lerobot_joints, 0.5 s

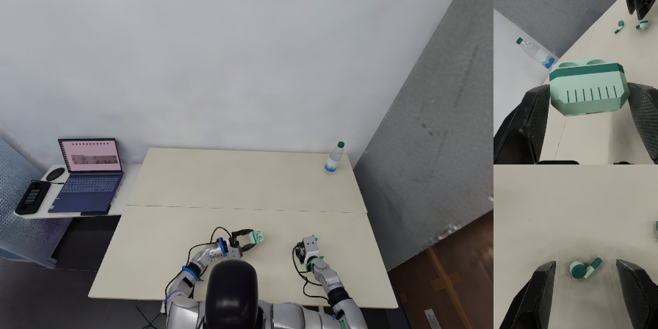R joints 7 -73 4 -17 71 28 -2, 281 -265 35, 71 17 -68, 24 -97 0, 44. L joints -33 24 -34 23 13 -40 -21, 305 -51 83, 35 -94 -1, -62 -22 -76, 54. Camera -78 -17 1008, 65 -1 -76, 1 -100 2
{"right_j1.pos": 7.3, "right_j2.pos": -73.4, "right_j3.pos": 4.2, "right_j4.pos": -17.2, "right_j5.pos": 70.5, "right_j6.pos": 28.0, "right_j7.pos": -1.5, "right_grip.pos": 54, "left_j1.pos": -32.6, "left_j2.pos": 24.1, "left_j3.pos": -34.1, "left_j4.pos": 22.9, "left_j5.pos": 13.0, "left_j6.pos": -40.2, "left_j7.pos": -21.2, "left_grip.pos": 66}

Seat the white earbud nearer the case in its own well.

{"right_j1.pos": 4.6, "right_j2.pos": -60.7, "right_j3.pos": 2.5, "right_j4.pos": -29.9, "right_j5.pos": 84.9, "right_j6.pos": 33.4, "right_j7.pos": -42.0, "right_grip.pos": 50, "left_j1.pos": -32.6, "left_j2.pos": 24.1, "left_j3.pos": -34.1, "left_j4.pos": 22.9, "left_j5.pos": 13.0, "left_j6.pos": -40.2, "left_j7.pos": -21.2, "left_grip.pos": 16}
